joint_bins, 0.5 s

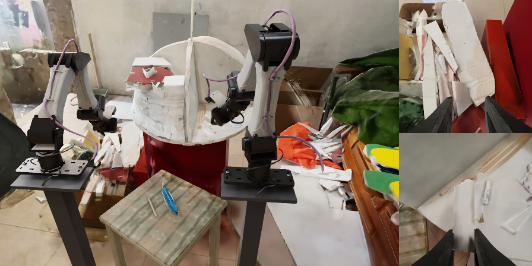R joints 14 87 28 9 -20 -28, 308 -178 633, 50 47 -73, 73 -68 6, 17. L joints 3 146 62 39 4 3, 493 324 467, 70 -3 -71, -3 -100 1, 30. Camera -647 -187 1158, 85 6 -52, 7 -100 0

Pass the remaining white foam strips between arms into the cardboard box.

123 99 118 101 101 104 0 131 79 79 123 164 163 108
